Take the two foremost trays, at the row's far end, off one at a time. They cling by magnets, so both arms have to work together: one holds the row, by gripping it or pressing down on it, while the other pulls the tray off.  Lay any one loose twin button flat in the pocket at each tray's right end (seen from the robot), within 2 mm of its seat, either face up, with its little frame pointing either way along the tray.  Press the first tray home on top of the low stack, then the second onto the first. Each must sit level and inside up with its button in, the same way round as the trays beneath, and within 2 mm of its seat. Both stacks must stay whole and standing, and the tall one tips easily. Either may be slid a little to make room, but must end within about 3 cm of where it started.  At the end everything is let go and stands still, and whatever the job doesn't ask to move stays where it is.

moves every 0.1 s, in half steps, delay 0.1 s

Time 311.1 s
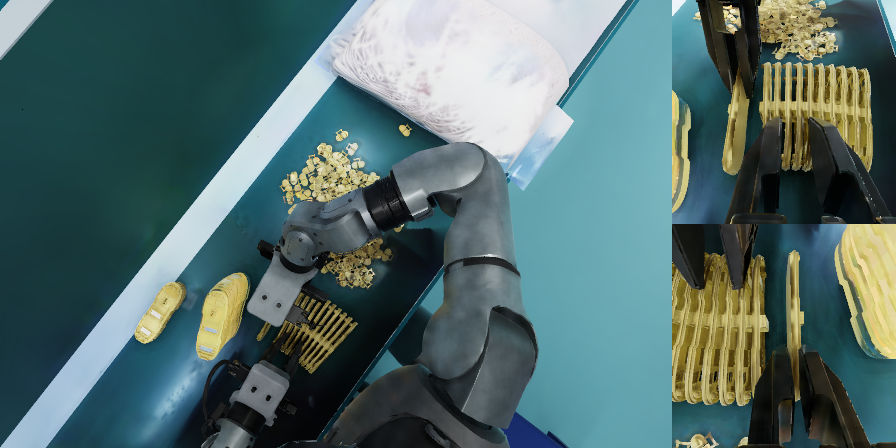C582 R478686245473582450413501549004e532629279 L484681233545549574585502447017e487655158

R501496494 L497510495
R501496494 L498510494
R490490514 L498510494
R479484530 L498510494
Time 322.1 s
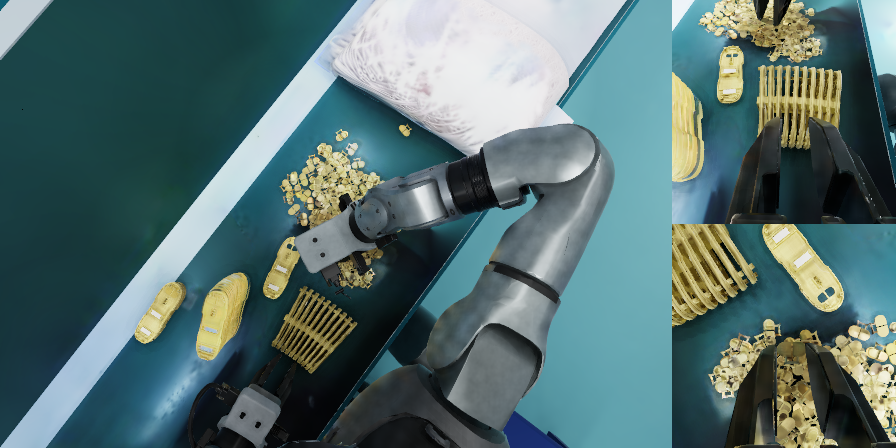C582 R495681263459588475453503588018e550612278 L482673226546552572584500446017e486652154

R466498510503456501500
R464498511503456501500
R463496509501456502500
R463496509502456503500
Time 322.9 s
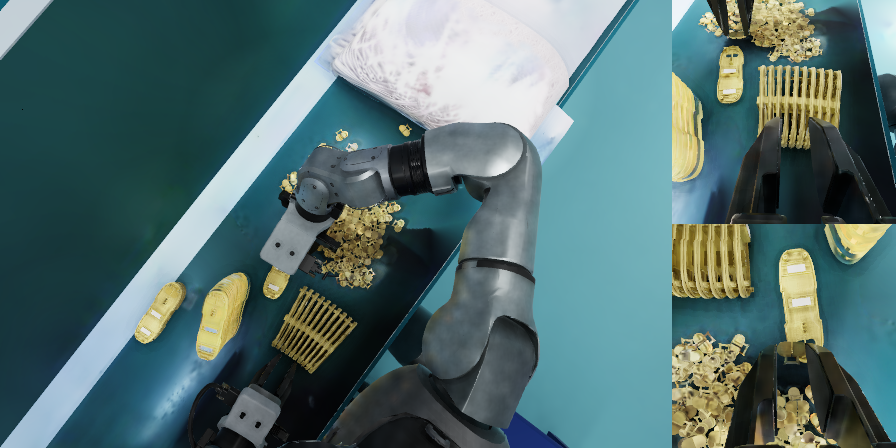C582 R485682264478588457414503552018e538621281 L482673226546552572584500446017e486652154

R482502509502488503500
R484502505502496503500e493516497
R483504504e495516496
R481502507503500508500
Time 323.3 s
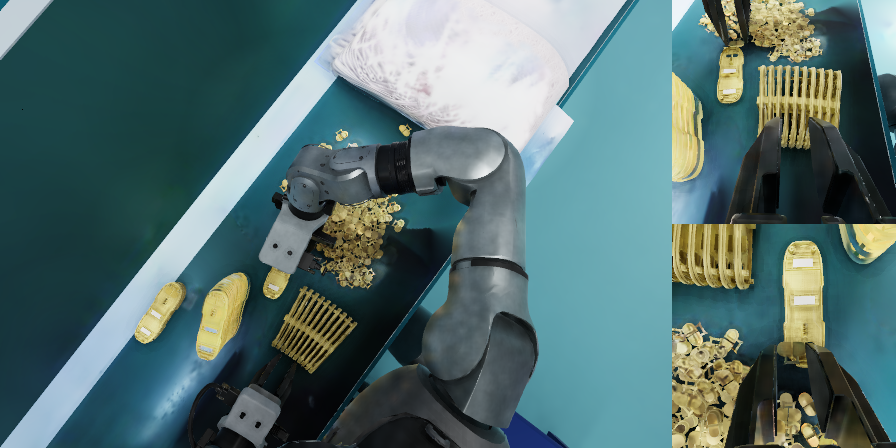C582 R485685264483588456411505545018e535624281 L482673226546552572584500446017e486652154

R480502510503500508500
R482502505500498507500
R483496504502500506500
R485492502
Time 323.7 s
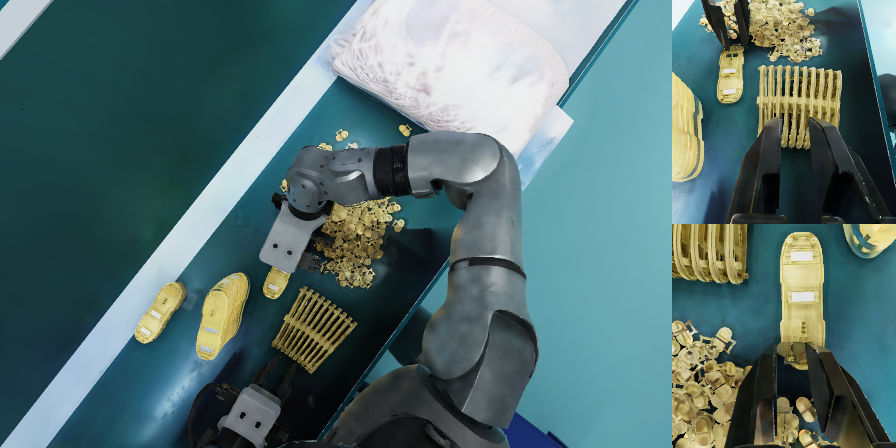C582 R484687264482588456410504544018e534626280 L482673226546552572584500446017e486652154

R485490502
R486490504
R486490504
R486490504
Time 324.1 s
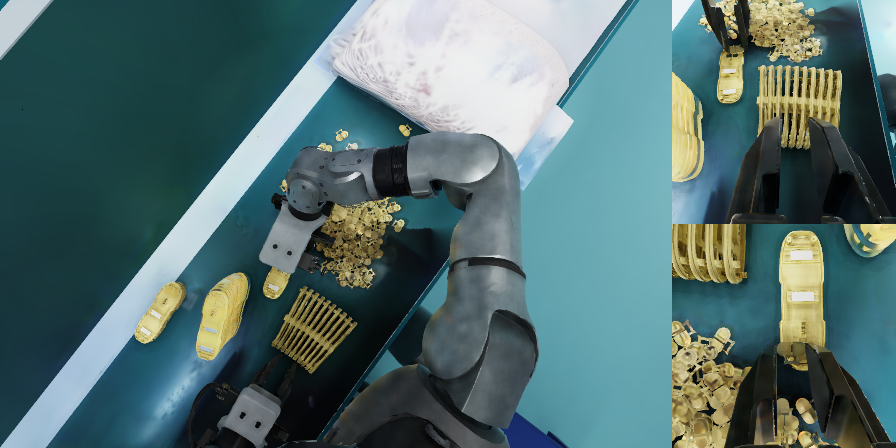C582 R484688264482588456410504544018e534626280 L482673226546552572584500446017e486652154

R488490503
R489490502
R491494501
R496496500
hold
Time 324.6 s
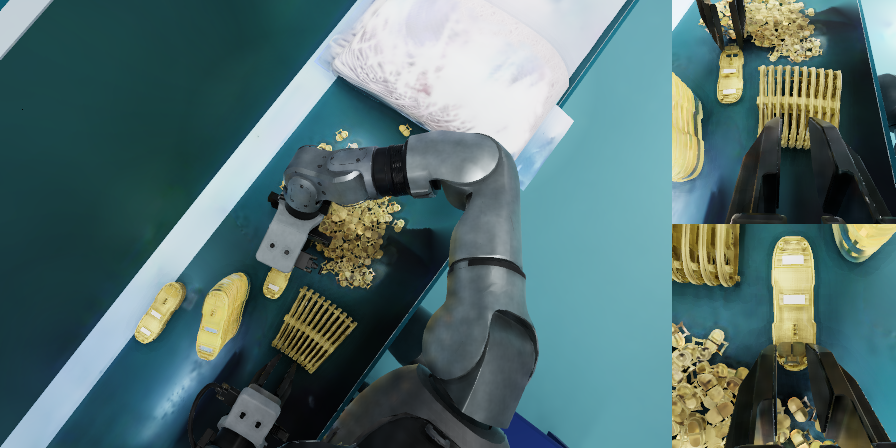C582 R482687265480588457410502544018e534626280 L482673226546552572584500446017e486652154

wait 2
R499504503
R498508504500498500500
R498510504
R500510500
R502508499
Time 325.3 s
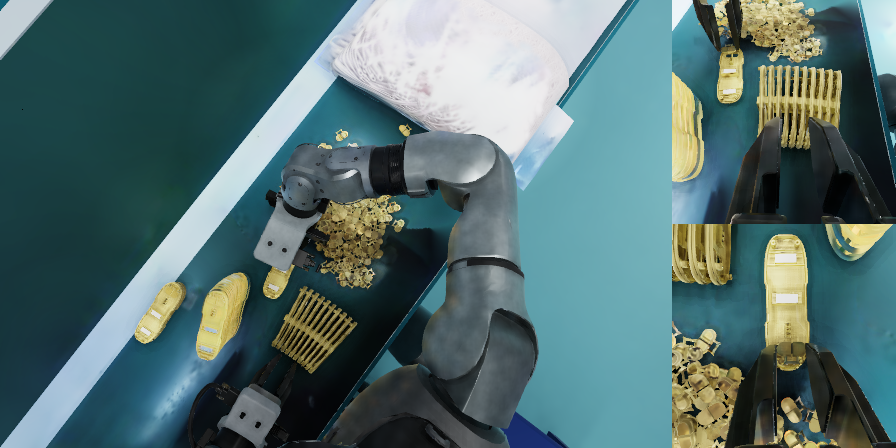C582 R481687265479588457410501545018e533626280 L482673226546552572584500446017e486652154

R503506498
R503506498
R503504498
R503504498
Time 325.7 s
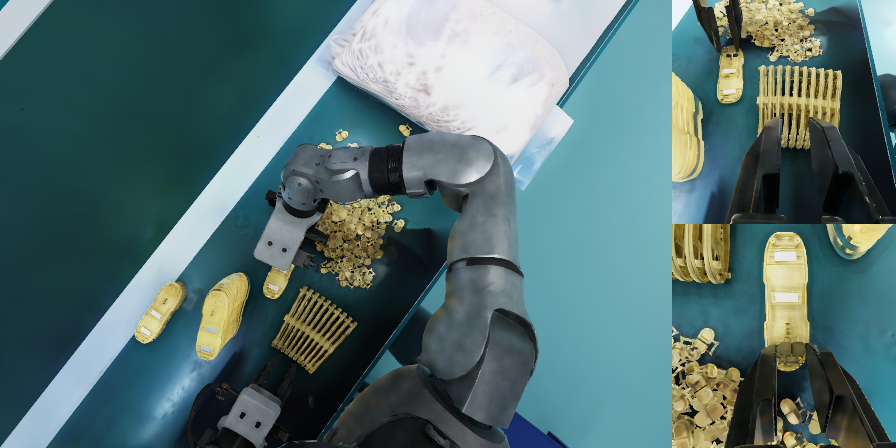C582 R481688265480588457410501544018e533627280 L482673226546552572584500446017e486652154

R503504498
R503504498
R503502498
R503502498
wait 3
R503504498499496498500
R506506498499492498500
R506506498499492498500
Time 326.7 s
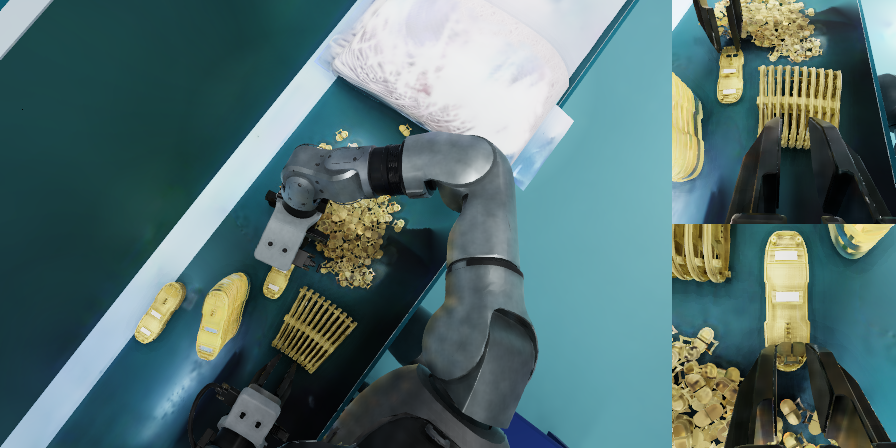C582 R481688265480588457410501543018e533627280 L482673226546552572584500446016e486652154

R505504497
R503504498
R503504498
R503504498
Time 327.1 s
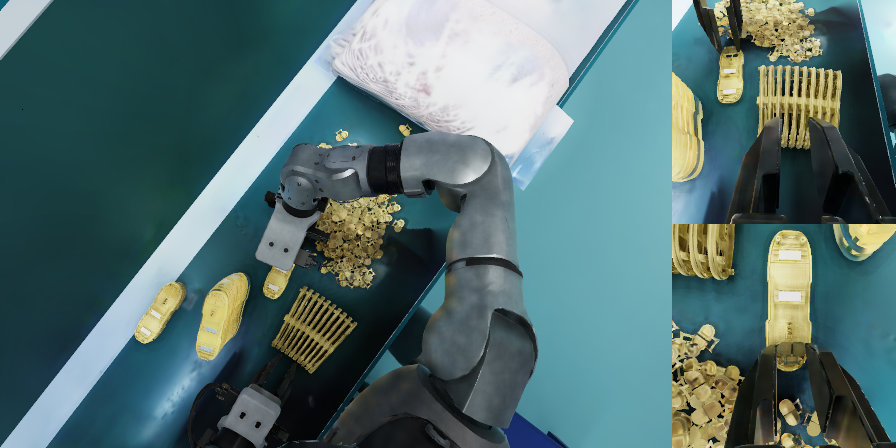C582 R482688265481588456409501541018e532627280 L482673226546552572584500446016e486652154

R503504498
R503502498
hold
hold
hold
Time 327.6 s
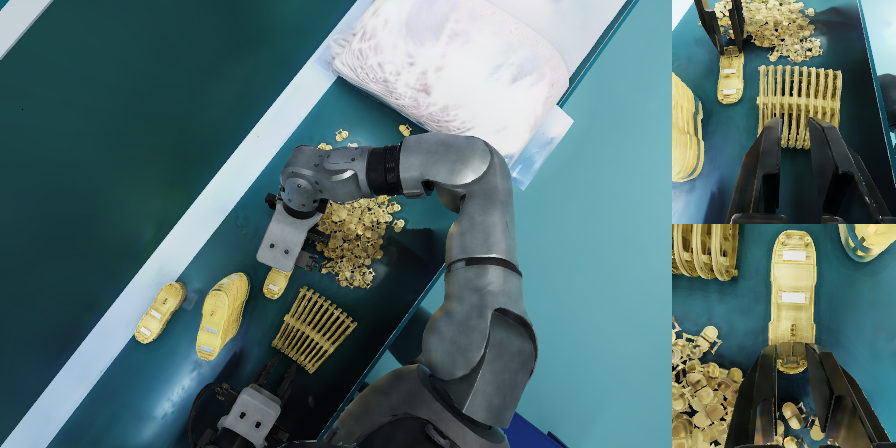C582 R482689265482588456408501540018e532627280 L482673226546552572584500446016e486652154

R500498504500508500500
R500498504500516500500
R500498504500514500500
R500498504500508500500
R500498504
